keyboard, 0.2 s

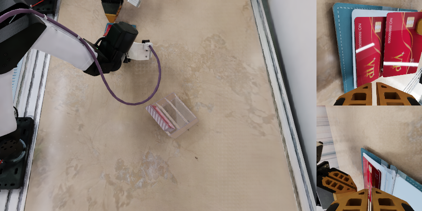R -104 710 594, 9 52 85, -9 85 -51, 0. L -153 713 680, -10 74 -67, -6 -67 -74, 0. Camera 753, 1 90 44, 100 -1 0

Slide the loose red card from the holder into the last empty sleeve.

R> x1 L> f2 s2
